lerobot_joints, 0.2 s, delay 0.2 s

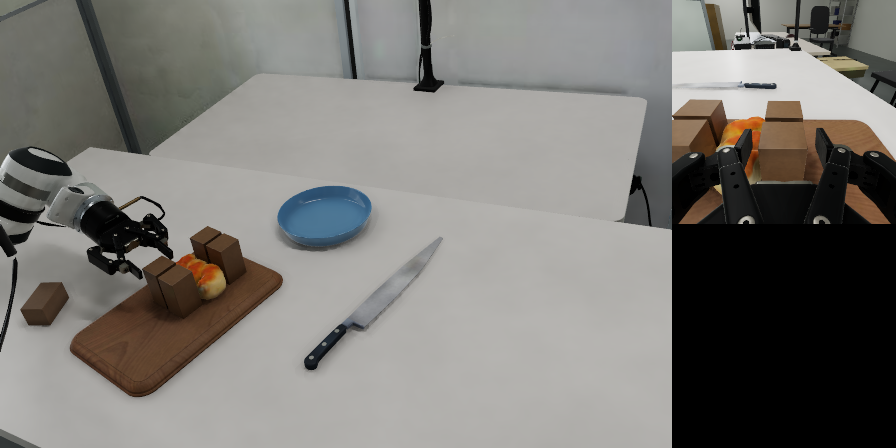R joints 48 50 -12 -71 -40 63 135, 531 183 95, -15 -95 -28, -99 15 1, 65. Camera -18 -619 738, 67 49 -56, 51 -85 -12
{"j1.pos": 47.8, "j2.pos": 50.0, "j3.pos": -12.0, "j4.pos": -70.7, "j5.pos": -40.2, "j6.pos": 63.2, "j7.pos": 135.2, "grip.pos": 74}

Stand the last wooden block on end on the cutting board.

{"j1.pos": 48.0, "j2.pos": 39.3, "j3.pos": -7.6, "j4.pos": -74.2, "j5.pos": -36.7, "j6.pos": 66.5, "j7.pos": 119.0, "grip.pos": 75}
